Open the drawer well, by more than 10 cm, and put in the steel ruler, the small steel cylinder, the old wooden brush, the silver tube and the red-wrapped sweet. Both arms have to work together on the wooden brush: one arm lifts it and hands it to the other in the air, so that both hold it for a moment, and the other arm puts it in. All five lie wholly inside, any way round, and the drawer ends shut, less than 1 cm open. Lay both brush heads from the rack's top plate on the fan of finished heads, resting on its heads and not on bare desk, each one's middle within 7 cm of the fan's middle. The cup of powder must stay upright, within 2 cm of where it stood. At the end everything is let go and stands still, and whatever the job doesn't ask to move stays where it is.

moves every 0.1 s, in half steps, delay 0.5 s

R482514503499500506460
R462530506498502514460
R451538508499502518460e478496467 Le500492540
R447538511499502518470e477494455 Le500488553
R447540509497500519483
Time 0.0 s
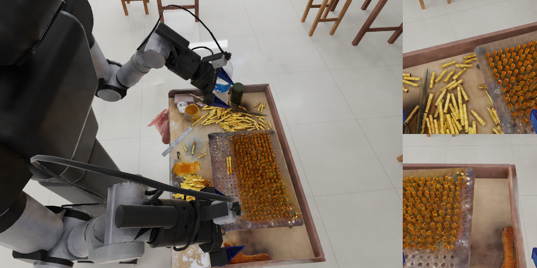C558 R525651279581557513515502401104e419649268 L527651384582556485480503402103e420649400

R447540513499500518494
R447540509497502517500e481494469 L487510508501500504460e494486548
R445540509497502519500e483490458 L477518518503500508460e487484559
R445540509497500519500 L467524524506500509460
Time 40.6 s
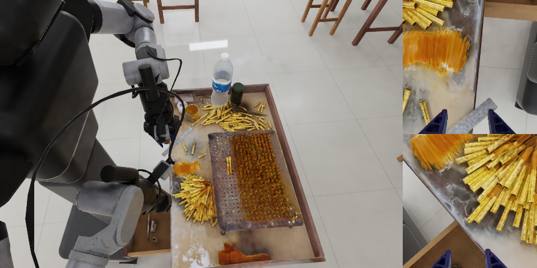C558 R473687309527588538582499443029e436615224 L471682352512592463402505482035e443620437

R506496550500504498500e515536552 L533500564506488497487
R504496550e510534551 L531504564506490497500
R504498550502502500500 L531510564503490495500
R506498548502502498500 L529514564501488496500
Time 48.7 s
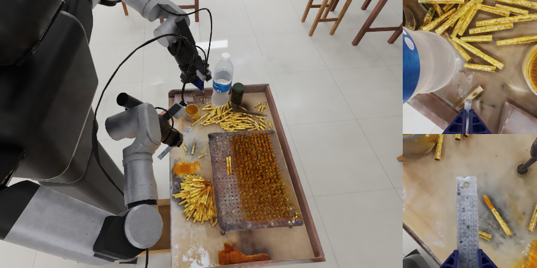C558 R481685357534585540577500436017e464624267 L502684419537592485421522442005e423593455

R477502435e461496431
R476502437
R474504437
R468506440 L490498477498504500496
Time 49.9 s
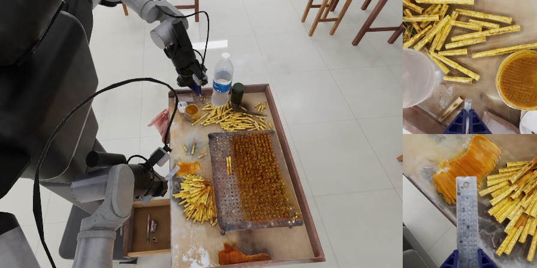C558 R469687317534585541577500436017e444614227 L497682408534592480416519448005e424595455

R475526470 L483494460496508503496
R474538466 L477492447496510503496
R473556458 L471492434495512505496
R479558469 L473492433495514505496
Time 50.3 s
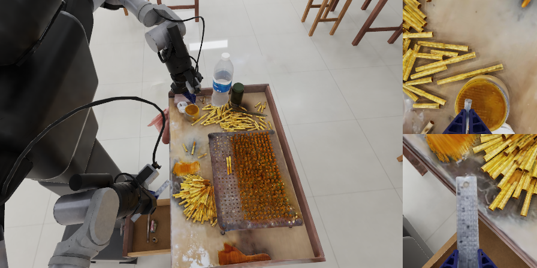C558 R462691306534585541577500437017e433609219 L492680395528592473411515457005e426597454

R489560480 L473494435494514503496
R494564487 L471496434494512503496e513540482
R500568488 L469498436494512503496e513544478
R500570488 L469500436492512503496
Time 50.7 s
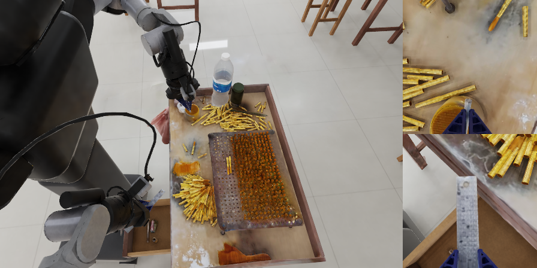C558 R458696301534584542578500437017e427606215 L488679387525592470409512461005e428600453

R502572488 L468504438494510503496
R502572488 L467506436494510503496
R502574486e483538521 L465510437494510503496
R502574488e481540523 L466512441494508503496
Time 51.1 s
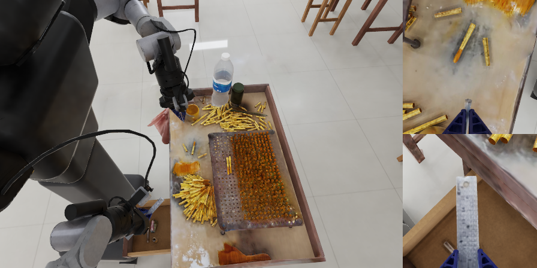C558 R457710298534585541578500437017e423611217 L481678372519591464405508471005e432609449

R504570487 L464514439494508503496
R504564487 L464518441494508501496
R500538490 L464520443494508501496
R499514492 L462522443494506503496
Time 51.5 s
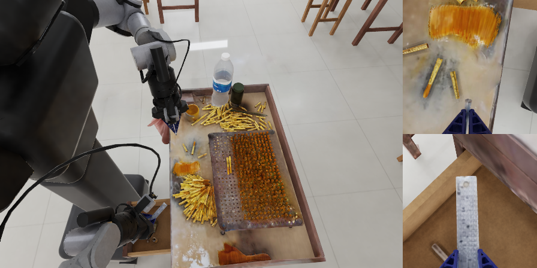C558 R457722297534585541578500437017e422617220 L476679361515590459403506477005e435616444

R499502496500500500514 L462524443494506503496
R499502496500500500512 L463526445494506503496
R497478496498500500508 L461526448494506503496
R497454496 L461526446494506503496
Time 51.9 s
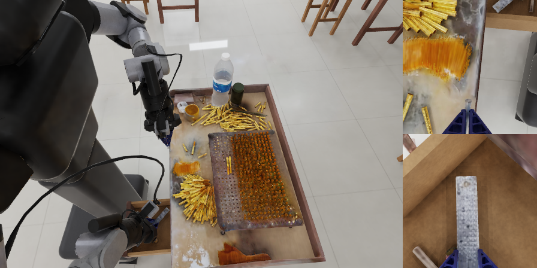C558 R458735295533585541577500437017e420624224 L468683347512588454402504483005e436625436

R497434507 L466524453496504503496
R497428505 L471520460496504503496
R497430505502500500500 L474518466
R478442502506512501483 L471524458496504501496e482526466
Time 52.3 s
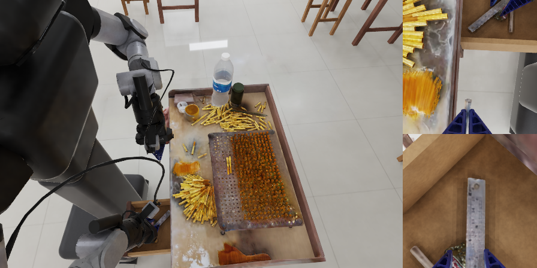C558 R458734294534585540577500436027e420622224 L461687335509586450401503488005e435632429

R461450498509522503483 L466530451496506503496
R440478493511528504489 L465536449496506503496
R438500492513532504500 L472540450
R429516487511534506500 L475550455498504502496
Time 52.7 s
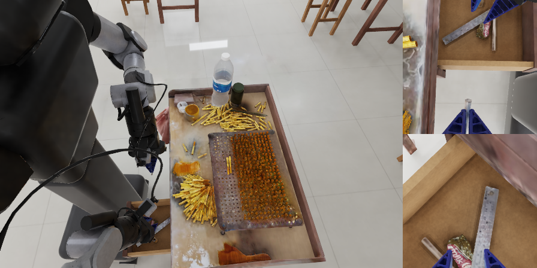C558 R458720294534585540577500436027e419616219 L456691326507585447400502490005e433638422

R433520487511532506500 L479552457
R433522487511532506500 L486558464498502502496
R433522485509534507500e396494531 L486560466
R431522485509534507500e391490540 L494568475
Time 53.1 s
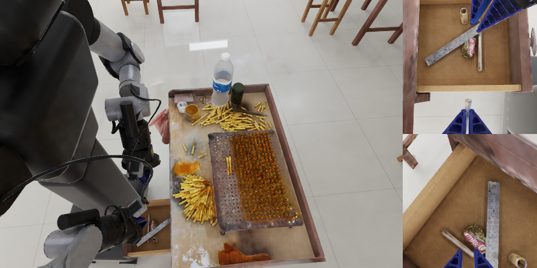C558 R449714293540583539563506423011e408612217 L450697316505583445400502494005e430643415

R434522482509534507500 L496568472
R432522481509534507500 L498568476
R434520482509532505500 L498566478
R455516487505520505500 L500542488
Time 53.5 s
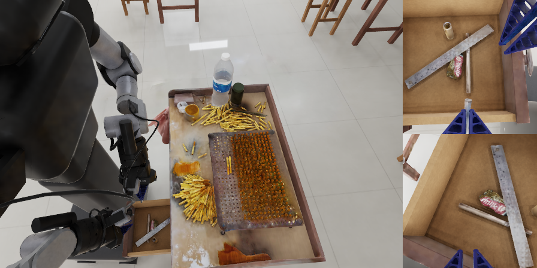C558 R436718291547581536543515411011e388612221 L447708307503582443400500495005e428646408

R464514488503514504500 L501536492
R470510491504516501500 L502538486
R460512488505518505500 L500540488
R476508490503512504500 L501528494
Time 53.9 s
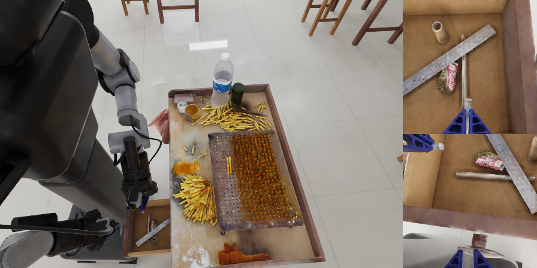C558 R425721289552579531522523405011e371610230 L446719301503582443400500495005e427648402

R487506492 L499522494
R495502497e492498511 L499520492
Re493498509 L499518494e517498491
L499516496e519496493
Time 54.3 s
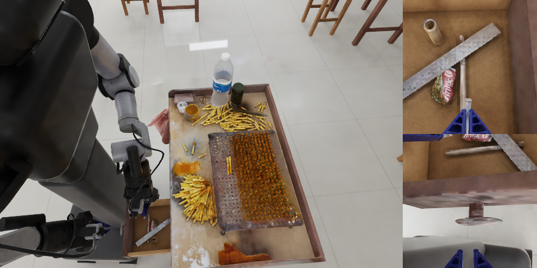C558 R418723287555579528508528404011e359607241 L447728298503582443400500495005e427649397

L502516498
L500516498
L499514496
L499512496
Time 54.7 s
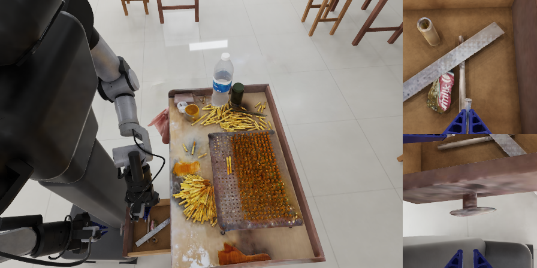C558 R416724286554580526506528404011e355606245 L447732296503582443400500495005e428649394

L500506498
hold
L500502502500502498516
L500500502500502498516
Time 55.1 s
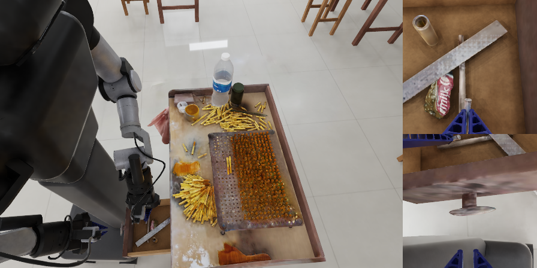C558 R416724286554580526506528404011e355606245 L447734296503582443400500495005e429649393

L500502502500500500511e514496502
Le514496502
hold
hold
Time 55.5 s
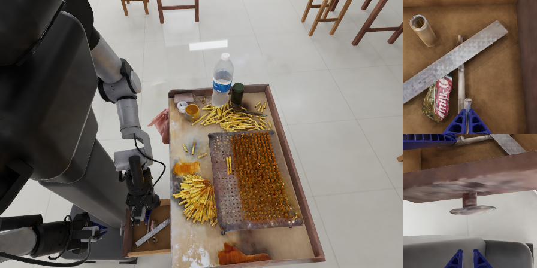C558 R416724286554580526506528404011e355606245 L447735295503582443400500495006e430649392

hold
hold
hold
hold
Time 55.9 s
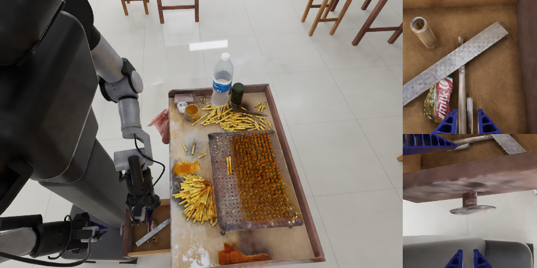C558 R416724286554580526506528404011e355606245 L447735295503582443400501496019e431648392

hold
hold
L498480514
L498460527
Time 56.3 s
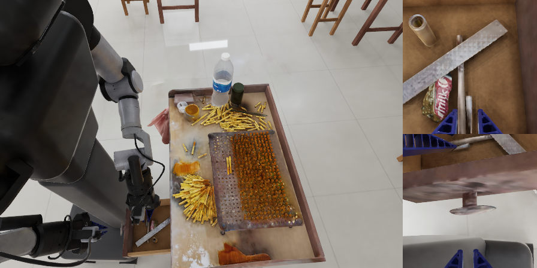C558 R416724286554580526506528404011e355606245 L447735295503582443400500496019e431648392

R509514505 L497444533
R516528510 L499436533
R518532511 L499442533
R518534511 L499440533
R520536511 L498438537
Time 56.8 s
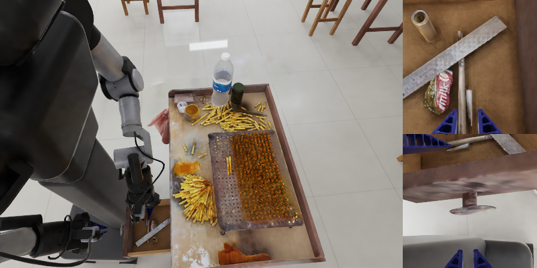C558 R416724286554580526506528404011e355607245 L447733298502582443400500496019e431648395

R522536513 L500438535
R524528510 L505438534500500500500
R526518508 L514438534
R523514506 L519442531502500498500
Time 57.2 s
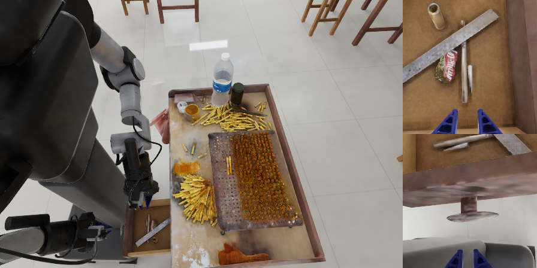C558 R418729288554580526506528404011e358612246 L446722306503582443400500496019e431646406

R537506506 L528448526504500497500
R557500503 L536450523506502499500
R576494506 L550454520506502497500
R580492507 L555460517506500497500
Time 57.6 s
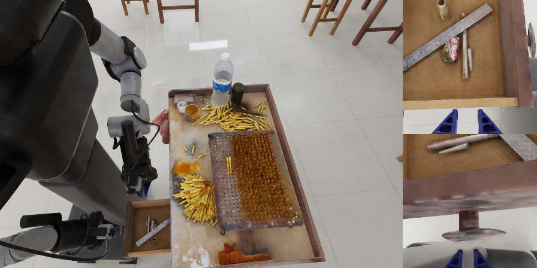C558 R423735290554580526505528404011e363619246 L447710314502583444400500496019e433642415

R580492507 L559468515508500499500
R580492507 L562472510510500498500
R580492507 L566476510510502496500
R580492507 L564476508510502496500
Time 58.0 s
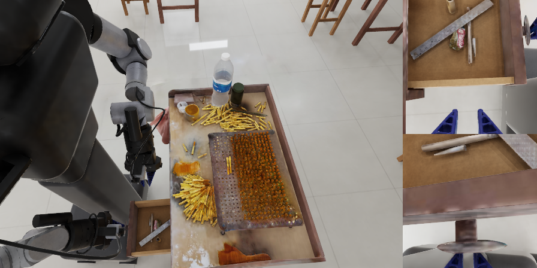C558 R429738291553581526505528404011e371623241 L452700320502585447400500497019e439638419

R580492505 L564478510510500496500e535486478
R580492505 L564476506510500498500e533486476
R576494506e548516498 L562478508510500498500
R574494504e545514501 L566476508510502496500
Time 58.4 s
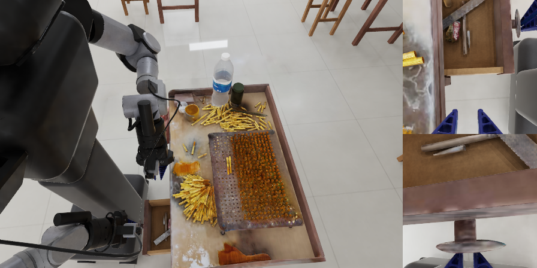C558 R443738291553581526505528404011e383628236 L463694323502588453400500497019e448634417

R557494503 L564478508510502498500
R543494501 L564476506508500499500
R531496501 L564476508510500498500
R529496501 L562478510510500498500
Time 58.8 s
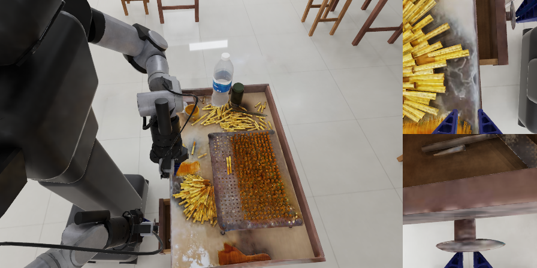C558 R457737293553581526505528404011e395631234 L476690325502591459400501498019e456630413

R520496501 L562476508510500498500
R512496500 L562478510510500498500
R492484499 L562476506510502498500
R475472498 L562478508510500500500
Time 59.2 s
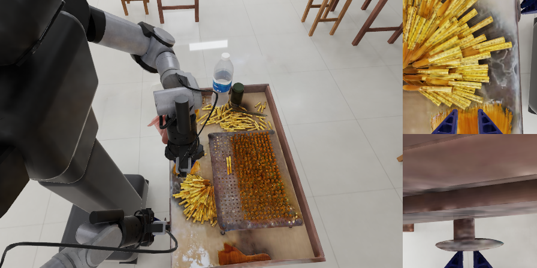C558 R466737293554580526505528404011e401633234 L488686327502594466400502499019e463625409

R463458494 L562478508510500500500
R454452489 L560478510510500498500
R461448486 L552488508508500499495
R471452486 L540498508506500499495
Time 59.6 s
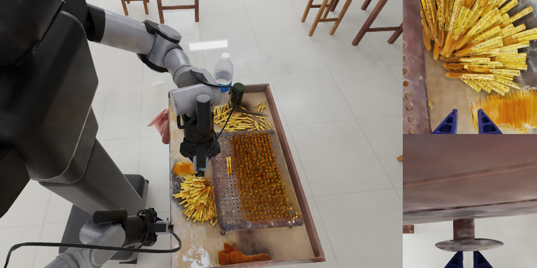C558 R467737293554580526506528404011e402633233 L501681329503596473400503500019e470618403

R480460487 L530502507506500501500
R482468491 L523502504
R487478494 L514502502
R489482494 L513506504502500500500
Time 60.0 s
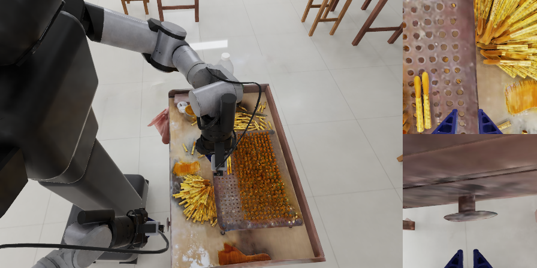C558 R460728291554580526506527404011e396628229 L513677331503598480400503500018e475612396

R491484493 L512508502504502499500
R491484495 L511510502
R491486497 L509508503
R491488497 L509508503502500500500
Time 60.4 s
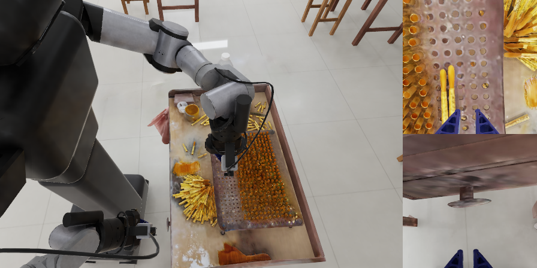C558 R456721288554580526506527404011e393621225 L519677333503599483400503500014e477609392

R493488495 L510508500
R493488495 L510506500504502499500
R493492497e488492500 L507504503
R496496501e488498502
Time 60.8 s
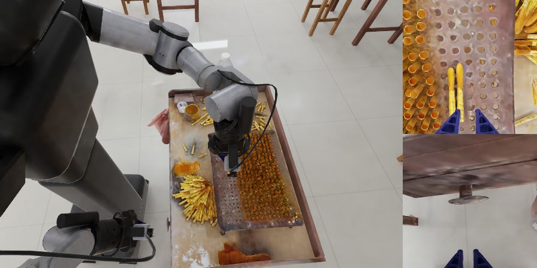C558 R455718287554580526506527404011e392618223 L521679334503599485400503501014e477609390

R498498502
R498498502
R496498503
R496498503
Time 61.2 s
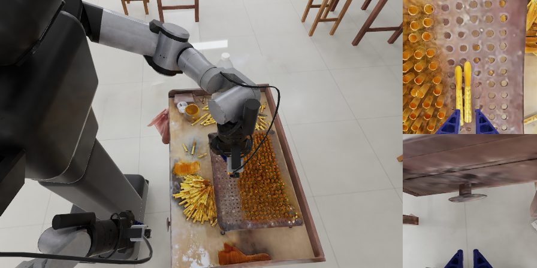C558 R454716286554580526506527404011e391616222 L523680334503599487400503501014e477608389

hold
hold
hold
L498520498
L493540497
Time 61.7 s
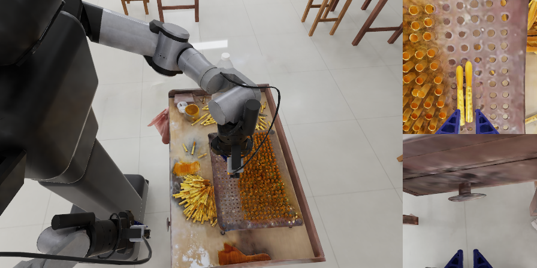C558 R454715286554580526506527404011e390616222 L523680334503599487400503501014e477608388

L491540497
L498528498
L502516498
L500512500
L500508500
L500508500
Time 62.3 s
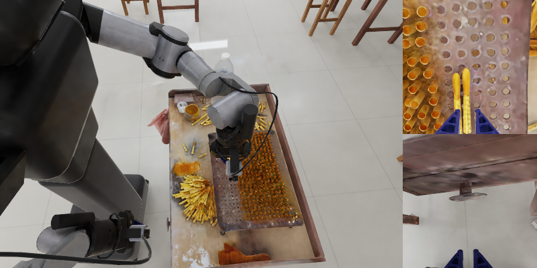C558 R454715286554580526506528404011e390616222 L523685334503599487400504501014e477610387

L500506500500500500494
L498506500500500500494
L500504500500500500489
L500504500500500500492
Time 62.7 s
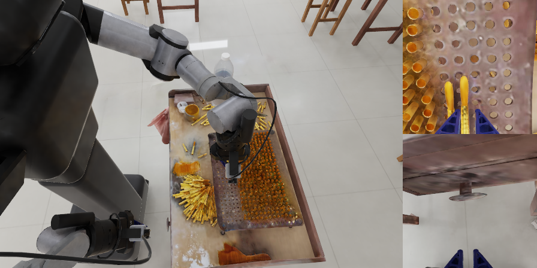C558 R454715286554580526506528404011e390616222 L523688333503599487400504501014e476611386

L500504500
L500504500
L498486502
L497468505
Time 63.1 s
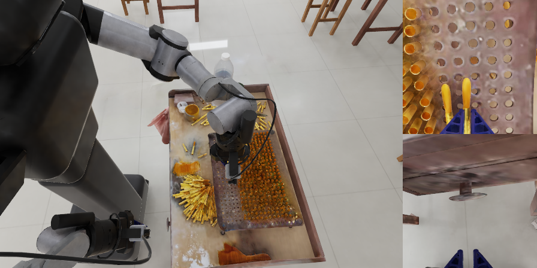C558 R454715286554580526506528404011e390616222 L523689333503599487400504502004e476612386

L489448494
L480436479
L477444473
L482456479
L490476487
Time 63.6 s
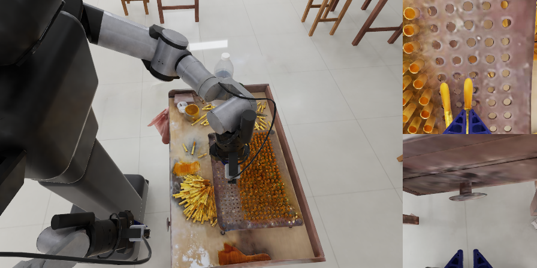C558 R454715286554580526506528404011e390616222 L522687334503599488400503502004e476611387

L499490494
hold
hold
L486506486498512498497
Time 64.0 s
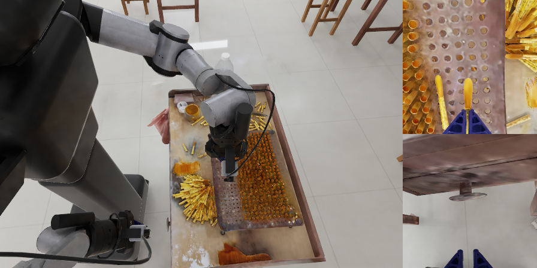C558 R454715286554580526506528404011e390616222 L518677331503599488400503502004e477608388

L471512472498526498497
L462518466498534498497
L461518462497536496497
L459520462499536496497
L457520460499536496497
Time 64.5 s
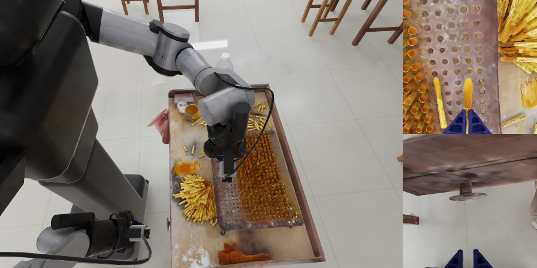C558 R454715286554580526506528404011e390616222 L517675329503599487400504503004e477608388

L459522462498536498497
L460526464498536498497e500500486
L464536465499532496497e497500484
L469542469499530496497
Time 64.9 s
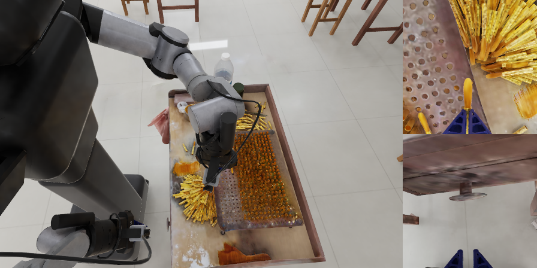C558 R454715286554580526506528404011e390616222 L511679322502599485404506527004e476610386

L481528483500518498497
L489528494500510500497
L492534491500510500497
L489538492500508500497e502494489
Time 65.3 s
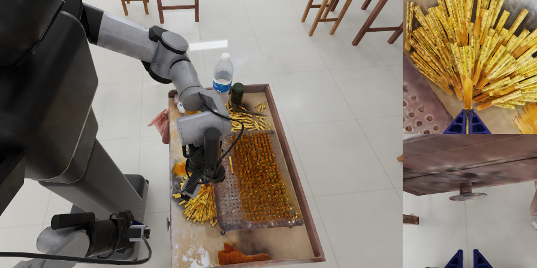C558 R454715286554580526506528404011e390616222 L502684314500599483414509550004e476612383

L493526495e507486495
L502518502502504498497
L502518500
L498518498
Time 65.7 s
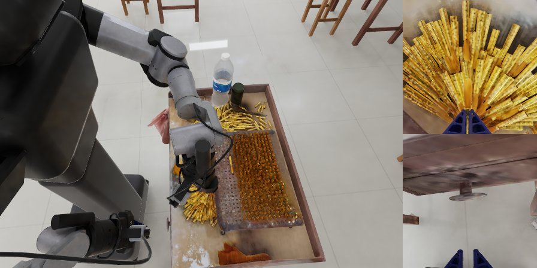C558 R454715286554580526506528404011e390616222 L499690310499599483422510562004e475613381

L498516498500502500497
L498514498e507486495
L498514498e509482494
L505512503502502498497
